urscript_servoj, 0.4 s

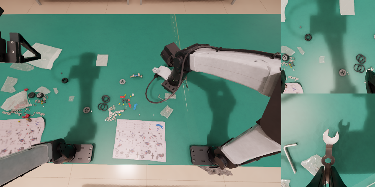R joints 29 108 73 -52 -1 -22, 300 -139 41, 2 3 -100, 78 -63 0, 8. L joints 12 77 99 -85 6 12, 271 349 314, 46 -1 -89, -2 -100 0, 98. Camera 52 -3 556, 39 2 -92, 2 -100 -1
servoj([0.5075, 1.8902, 1.2682, -0.9144, -0.0178, -0.3789]) # right
rq_move(234) # right
servoj([0.2118, 1.3405, 1.7199, -1.4818, 0.1050, 0.2041]) # left
rq_move(0) # left

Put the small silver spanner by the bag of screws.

servoj([0.3592, 2.0004, 1.3989, -0.9481, 0.0065, -1.2909]) # right
rq_move(240) # right
